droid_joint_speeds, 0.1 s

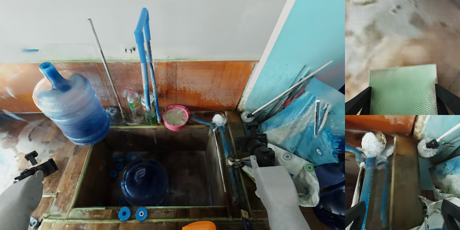R joints 7 -9 1 98 0 -39 -1, 590 -285 171, 79 -8 -61, 2 -99 16, 89. L joints -2 38 5 -54 49 24 -7, 485 735 28, 52 36 -77, 57 -82 0, 70. Torso joints -148. Base. Camera 162 58 897, 61 2 -79, 1 -100 -2

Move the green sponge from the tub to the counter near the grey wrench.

[0.00, 0.00, 0.00, 0.00, 0.00, 0.00, 0.00, 0.01, 0.01, -0.01, 0.00, 0.01, 0.00, 0.00, 0.00, 0.02, 0.000, 0.000, 0.000, 0.00]
